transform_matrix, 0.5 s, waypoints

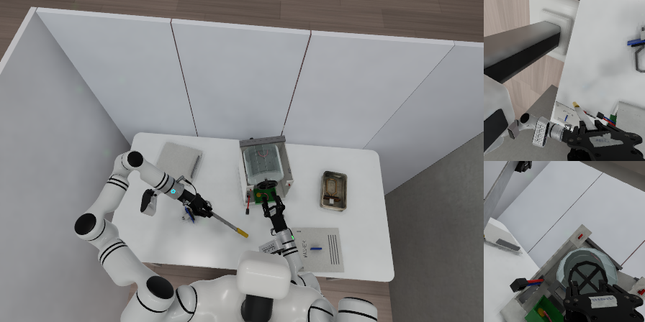R 384 -55 174, 92 39 -2, 29 -64 72, 40. L 287 164 251, -22 -70 -68, 84 22 -50, 21. Camera 34 44 1269, 41 2 -91, 9 -100 2
right matrix: -0.268 0.286 0.920 0.384 0.664 -0.636 0.392 -0.055 0.698 0.716 -0.020 0.174; gripper: 0.040
left matrix: -0.502 0.835 -0.225 0.287 0.681 0.221 -0.698 0.164 -0.533 -0.503 -0.680 0.251; gripper: 0.021

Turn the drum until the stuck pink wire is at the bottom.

right matrix: -0.263 0.269 0.926 0.402 0.663 -0.647 0.377 -0.053 0.701 0.714 -0.008 0.174; gripper: 0.041
left matrix: 0.225 0.955 -0.194 0.296 0.730 -0.297 -0.615 0.199 -0.645 -0.003 -0.764 0.261; gripper: 0.000
